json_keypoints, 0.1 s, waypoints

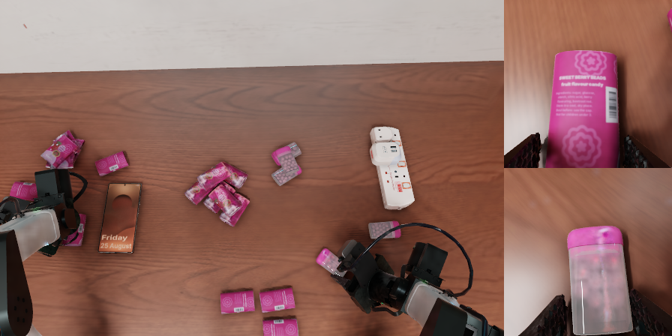R 220 -244 17, 45 54 -72, 76 -65 -1, 41. L 327 413 16, 15 62 -77, 96 -26 -2, 48. Camera 53 -43 920, 42 -2 -91, -3 -100 0
{"right": {"points": [166.5, -308.1, 103.0, 196.8, -223.8, 17.4, 243.5, -263.6, 16.8]}, "left": {"points": [309.2, 339.1, 108.8, 360.0, 404.3, 15.3, 294.2, 422.2, 16.9]}}

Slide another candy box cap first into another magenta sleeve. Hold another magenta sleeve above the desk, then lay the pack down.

{"right": {"points": [173.9, -311.6, 115.9, 209.2, -231.4, 30.1, 247.0, -264.6, 29.4]}, "left": {"points": [316.9, 339.0, 125.9, 363.1, 404.7, 32.3, 308.8, 419.9, 33.2]}}
